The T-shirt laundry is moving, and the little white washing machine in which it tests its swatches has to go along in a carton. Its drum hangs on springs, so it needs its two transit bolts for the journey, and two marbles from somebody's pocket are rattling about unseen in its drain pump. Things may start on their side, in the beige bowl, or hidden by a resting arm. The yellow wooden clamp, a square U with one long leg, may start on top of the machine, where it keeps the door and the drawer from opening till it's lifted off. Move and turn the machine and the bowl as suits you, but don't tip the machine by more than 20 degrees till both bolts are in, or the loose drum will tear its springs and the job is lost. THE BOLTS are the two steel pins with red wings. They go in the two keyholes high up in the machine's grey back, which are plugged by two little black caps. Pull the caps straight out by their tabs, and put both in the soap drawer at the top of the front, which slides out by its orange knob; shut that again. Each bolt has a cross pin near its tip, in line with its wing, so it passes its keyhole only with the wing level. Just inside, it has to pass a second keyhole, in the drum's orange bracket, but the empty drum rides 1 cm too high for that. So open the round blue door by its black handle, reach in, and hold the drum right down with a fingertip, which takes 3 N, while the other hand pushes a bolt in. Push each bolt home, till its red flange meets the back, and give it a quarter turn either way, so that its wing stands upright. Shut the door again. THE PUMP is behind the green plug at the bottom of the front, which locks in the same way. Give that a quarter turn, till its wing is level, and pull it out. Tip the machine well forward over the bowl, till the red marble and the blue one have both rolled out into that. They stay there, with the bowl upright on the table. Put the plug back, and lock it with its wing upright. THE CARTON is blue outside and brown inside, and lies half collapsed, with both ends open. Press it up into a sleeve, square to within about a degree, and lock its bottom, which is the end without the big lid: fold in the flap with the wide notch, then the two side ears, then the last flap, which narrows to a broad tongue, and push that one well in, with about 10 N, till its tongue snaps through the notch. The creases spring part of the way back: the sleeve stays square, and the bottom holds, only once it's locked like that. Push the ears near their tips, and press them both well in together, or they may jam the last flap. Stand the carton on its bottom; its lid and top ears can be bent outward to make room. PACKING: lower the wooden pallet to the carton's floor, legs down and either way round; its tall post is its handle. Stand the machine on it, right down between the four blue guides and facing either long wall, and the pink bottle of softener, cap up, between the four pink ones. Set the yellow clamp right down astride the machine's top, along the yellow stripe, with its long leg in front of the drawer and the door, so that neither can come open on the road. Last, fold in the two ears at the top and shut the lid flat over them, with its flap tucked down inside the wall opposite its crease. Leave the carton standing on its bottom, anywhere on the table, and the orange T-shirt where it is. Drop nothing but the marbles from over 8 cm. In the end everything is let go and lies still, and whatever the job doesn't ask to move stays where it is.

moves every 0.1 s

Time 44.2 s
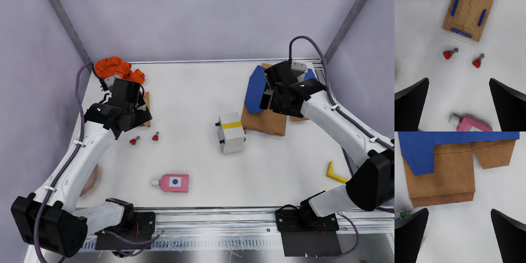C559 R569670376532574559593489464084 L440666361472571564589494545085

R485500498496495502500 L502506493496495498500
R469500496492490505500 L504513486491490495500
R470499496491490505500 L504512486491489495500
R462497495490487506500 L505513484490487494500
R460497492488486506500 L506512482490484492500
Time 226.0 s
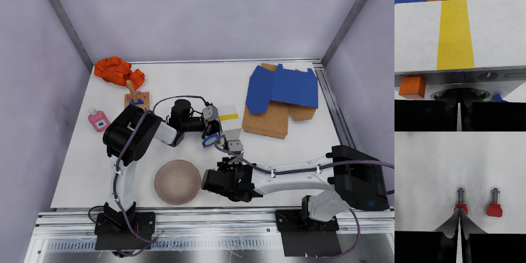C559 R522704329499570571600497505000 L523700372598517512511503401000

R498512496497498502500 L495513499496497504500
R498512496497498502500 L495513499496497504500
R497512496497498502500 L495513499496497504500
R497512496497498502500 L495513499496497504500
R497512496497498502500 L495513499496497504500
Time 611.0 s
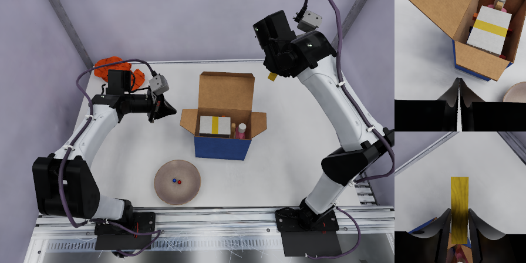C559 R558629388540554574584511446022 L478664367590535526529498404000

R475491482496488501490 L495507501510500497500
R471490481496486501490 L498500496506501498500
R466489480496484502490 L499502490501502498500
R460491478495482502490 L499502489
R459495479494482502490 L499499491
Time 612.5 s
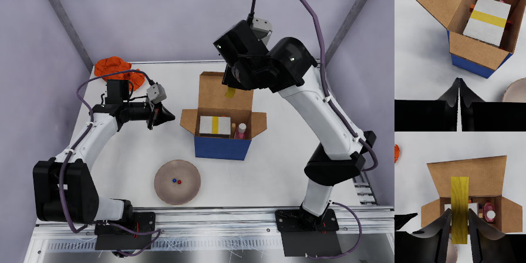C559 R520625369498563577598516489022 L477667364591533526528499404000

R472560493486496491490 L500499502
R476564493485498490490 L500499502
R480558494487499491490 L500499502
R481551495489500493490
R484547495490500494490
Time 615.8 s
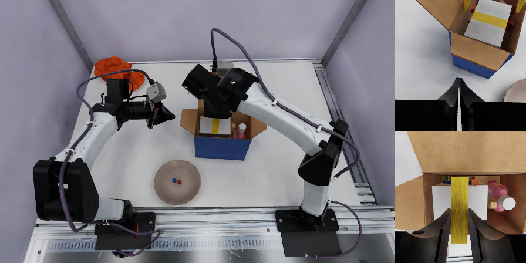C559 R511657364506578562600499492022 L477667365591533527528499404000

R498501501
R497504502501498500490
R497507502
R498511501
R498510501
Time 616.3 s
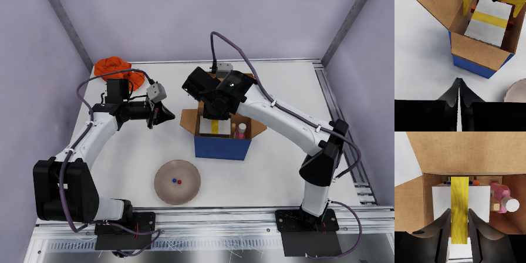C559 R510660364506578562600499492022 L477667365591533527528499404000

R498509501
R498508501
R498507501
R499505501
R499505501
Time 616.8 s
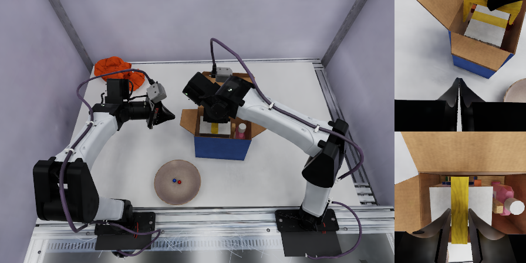C559 R510664364505578562600500492022 L477667365591533527528499404000

R501505500
R502507499500498499490
R502505499
hold
hold
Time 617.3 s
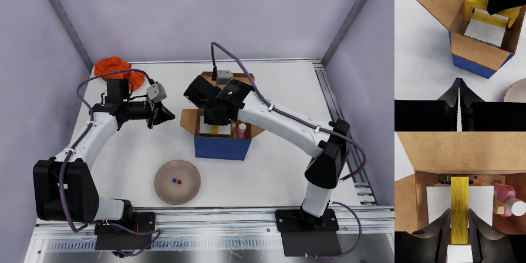C559 R511666364505578562600500492022 L477667365591533527528499404000

hold
hold
hold
hold
hold
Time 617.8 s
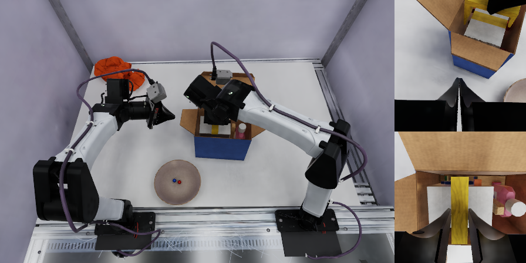C559 R511666364505578563600499493022 L477667365591533527528499404000

hold
hold
R500501500
R500502500
R499504500
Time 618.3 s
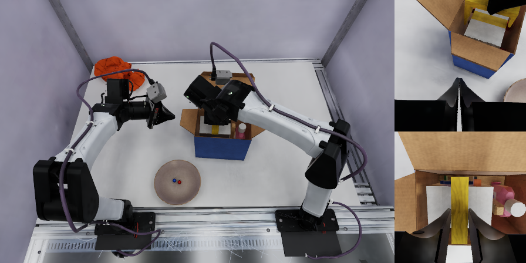C559 R511666364505578562600499494022 L477667365591533527528499404000

R499505500
R498506501
R498507501
R498507501
R498508501
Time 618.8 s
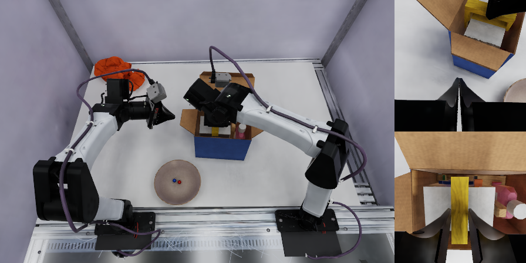C559 R511669364505578562600498494022 L477667365591533527528499404000

R498507501
R498507501
R498507501
R499507501
R499506501
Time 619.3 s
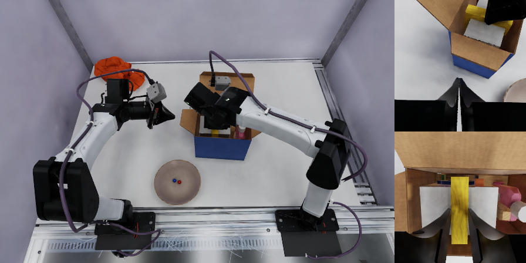C559 R511672363505578562600498494022 L477667365591533527528499404000

R499506500
R499506500
R499506500
R499506500
R500506500
R500506500
R500506500
R500506500
R500506500
R500506500
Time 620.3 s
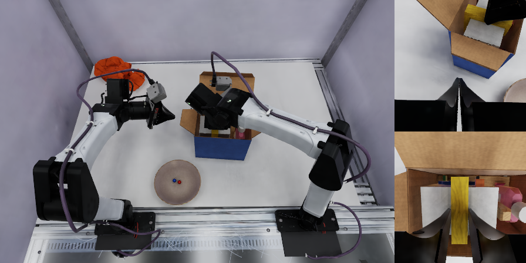C559 R511672364504577563600500494022 L477667365591533527528499404000

R500506500
R500506500
R500505500
R500505500
R500505500499500498514
R500505500499500498506
R500505500499500498505
R502505499498500497500
R502505498
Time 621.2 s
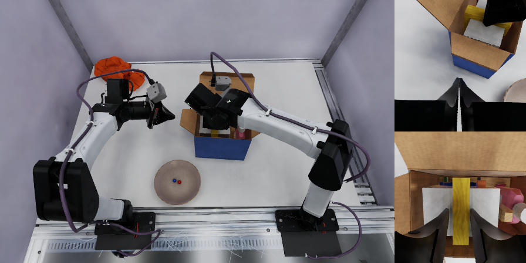C559 R510672364504577564600500494027 L477667365591533527528499404000

R502505498
R502505498
R502505498498500498508
R502505498498500498508
R502505498498500498507
R504505498497500497500
R504505497497500497500
R504505497497500497500
R504504497497500497500
R504503497497500497500
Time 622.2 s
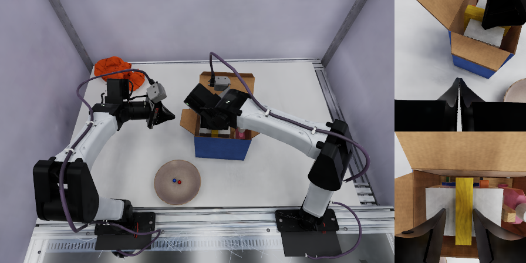C559 R509672364503576564600501495035 L477667365591533527528499404000

R507499494497500496500
R509495492496500495500
R510490492496500495500
R510485493496500496500
R510479492497501496500
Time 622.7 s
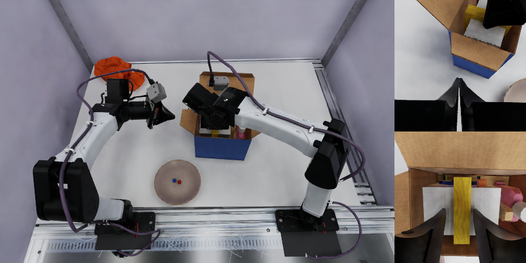C559 R511672363506578562600496495035 L477667365591533527528499404000

R510474492497500497500
R508467493
R506460495500501501500
R502455498502501503500
R499454501503501505500
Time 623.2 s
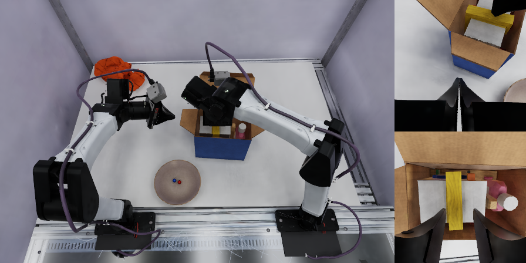C559 R513665362510580559599491495035 L477667365590533527528499404000

R496460503504501506500
R495465504505501507500
R503466502508493507500
R511464500510486506500
R522463499513479506500
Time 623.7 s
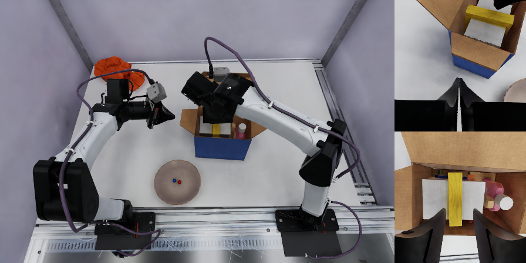C559 R513663361507580560600490501035 L477667365590533527528499404000

R527453500517474509500
R531451504519472513500
R530454506520471513500
R527460507520470513500
R525465506520468512500
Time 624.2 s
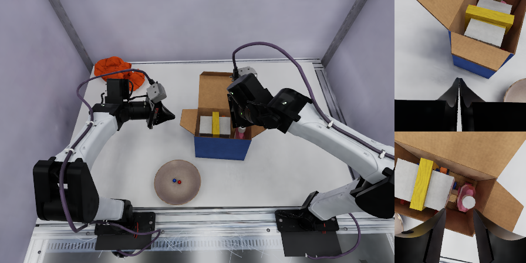C559 R531658359485573566596495528035 L477667365590533527528499404000

R525467505520467513482
R525465504521467513482
R524464502521466514470
R522464501522464514482
R521469499522463514490
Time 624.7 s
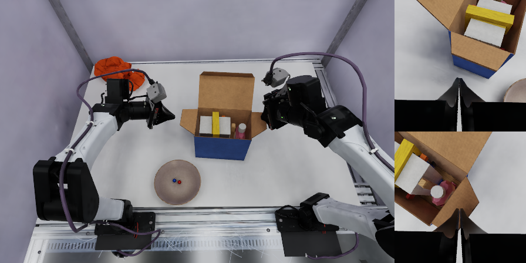C559 R549658360459564566586501552000 L477667365590533527528499404000

R519473496522462514500
R515481493522460514500
R510485492522461514500
R500483492521466511500
R492487493520471509500
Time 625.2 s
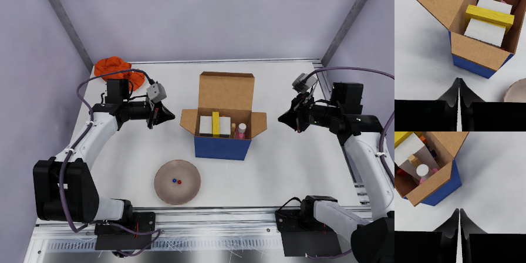C559 R562661360434550556568507573000 L477667365590533527528499404000

R488490493518476507500
R491495493516481506500
R496494498515485505500
R497490501515488505500
R496487502514489504500
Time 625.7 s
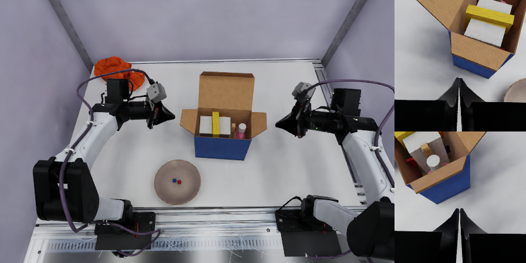C559 R561667357423544546555507583000 L477667365590533527528499404000

R496487501514490504500
R496487501513491503500
R497489500512492503500
R497489501512492503500
R497486501511494503500
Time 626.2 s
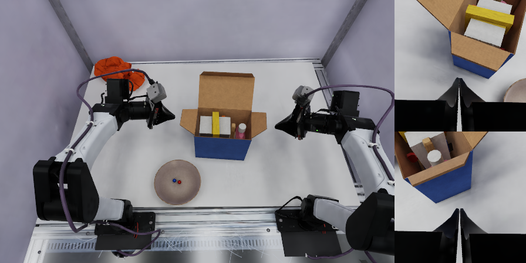C559 R561670357420542544550505586000 L477667365590533527528499404000

R497484501511495503500
R496481501511495503500
R496481501511496503500
R496480501510496503500
R496481501510496502500
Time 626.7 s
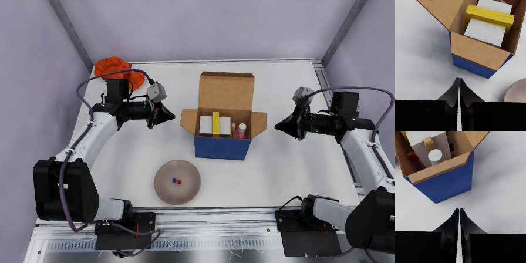C559 R561670357419540543548505587000 L477667365590533527528499404000

R497481501509496502500
R498484501508497501500
R499488502505499501500
R500492503503500500500
R500494503
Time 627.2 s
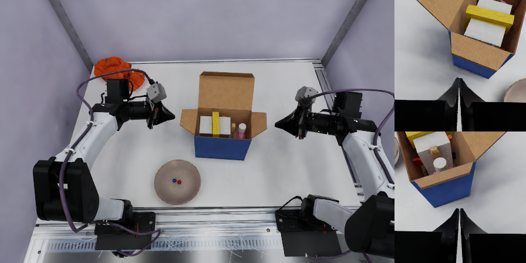C559 R560666357417535543546499589000 L477667365590533527528499404000

R501497502
R501499502
hold
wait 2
R496499506499503500500 L506497505501496499500
R492496512499506501500 L512494510503493499500
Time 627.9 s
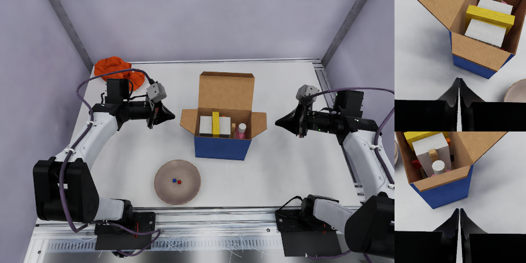C559 R560665358417534544546498589000 L477667366590533528530499404000

R487497512499507501500 L517498504501493499500
R484501508499506500500 L520500497500494500500
R484507502496506500500 L517492494500496500500
R484512500493506499500 L515483494501497500500
R484508501493506499500 L514476498501496500500
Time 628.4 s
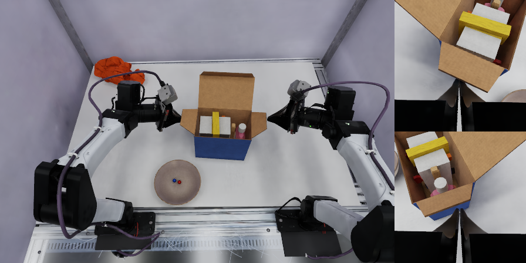C559 R552662360417533545548499588000 L485668363589535528532496405000

R484502502494507498500 L516472501502495500500
R482497506497507499500 L521469505504495499500
R480491511501507499500 L524469508506495498500
R477488514504506500500 L527472508507496498500
R475488516506506500500 L529474510509496497500
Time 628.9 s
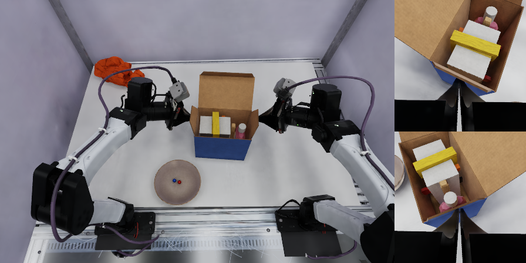C559 R543660360418535545548501588000 L493664362589536529533496406000

R474493516507505501500 L530479510510497496500
R473497516507503501500 L531484510511498495500
R477509512505502501500 L528497507508500495500
R480522507501501500500 L524511502503501497500
R488529501497501498500 L514518499499500499500
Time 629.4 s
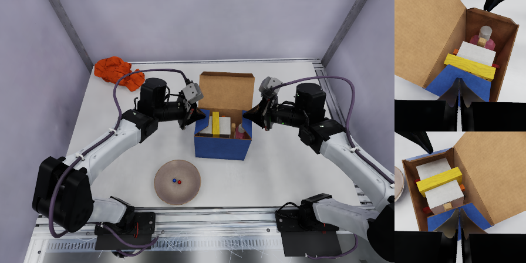C559 R532660362416531545546496589000 L503662362590532530530503405000

R494532497494502497500 L507518497497499501500
R499526497494503497500 L502512498497498501500
R501522498495503498500 L501509499497498500500
R507520490491501496500 L492507493493500502500
R513521481486499495500 L484505486489502504500
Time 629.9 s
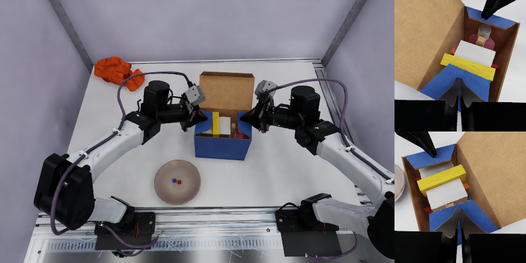C559 R531663361416533543545498589000 L504665361590533529530500405000

R513520481486498495500 L485505486490502504500
R518498492494501497500 L483485496497500501500
R522475505504503499500 L483465507506499498500
R518474507506503500500 L486465509508499497500
R511480504506501500500 L492468507508500496500
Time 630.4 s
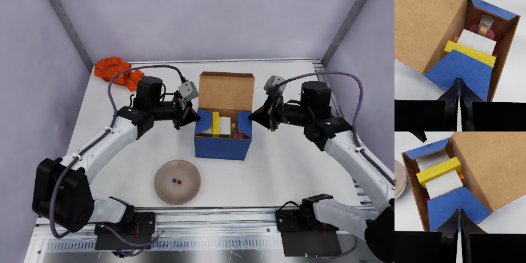C559 R538659361418535545548501588000 L498663362589536529533496406000

R503496498 L498478500507502497500
R501505497 L500485498505502498500
R501505498 L500485500505501498500
R500504498 L500485500505501498500
R501504499 L500485501505501498500
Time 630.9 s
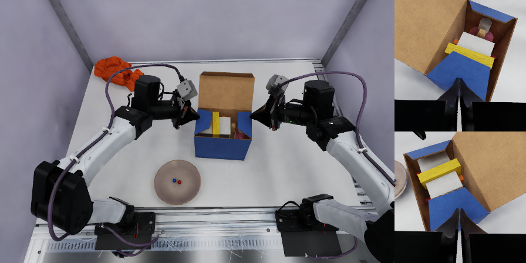C559 R538658360417535544547500588000 L498661361589535529532497405000

R501503499 L500487501504501498500
R501502500 L500492502503501499500
L500498502
hold
hold
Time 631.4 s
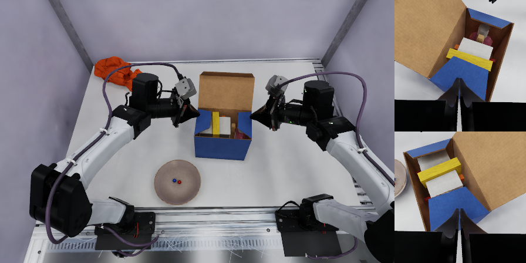C559 R538658360417535544547499588000 L498658361590533529531500405000

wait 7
R494500497500506500500 L497502515
R486499493500511501500 L494502530499501499500
R479498490500515501500 L491503542499502499500
R485495496501514502500 L494505530499503499500
R489493502501518503500 L495505525499505500500
